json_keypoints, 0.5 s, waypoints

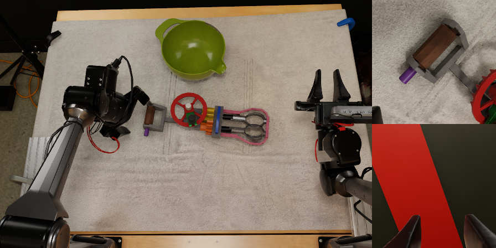R 374 -253 226, 97 -3 26, -3 -100 0, 33. L 329 202 118, 22 -34 -92, 63 -67 40, 89. Camera -33 17 968, 37 6 -93, 0 -100 -7
{"right": {"points": [258.2, -249.4, 194.7, 374.9, -226.5, 225.6, 373.3, -279.2, 225.7]}, "left": {"points": [302.2, 242.1, 228.4, 363.0, 165.7, 140.0, 294.3, 238.1, 97.0]}}

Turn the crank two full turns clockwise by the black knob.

{"done": true}
